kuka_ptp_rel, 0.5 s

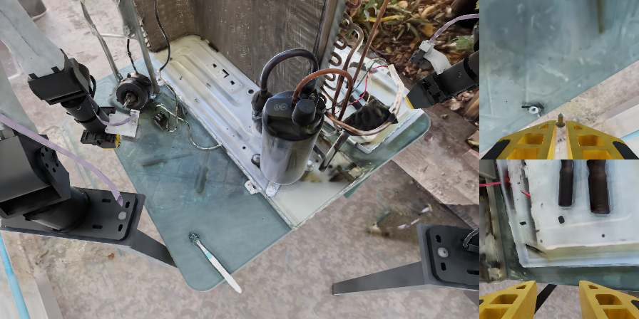R joints -12 146 78 -23 -26 -48, 394 -317 141, 9 44 -90, 61 -74 -30, 30. L joints 26 146 51 6 1 111, 250 435 78, 2 0 -100, -100 -10 -2, 5. Camera -89 7 722, 44 12 -89, 13 -99 -7

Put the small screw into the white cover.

R: PTP_REL {A1 -2.79, A2 -5.15, A3 -1.19, A4 -7.55, A5 -6.10, A6 3.77}
R: GRIP(30.5)
L: PTP_REL {A1 -8.34, A2 -4.73, A3 -6.98, A4 6.77, A5 5.98, A6 -5.11}
L: GRIP(1.9)
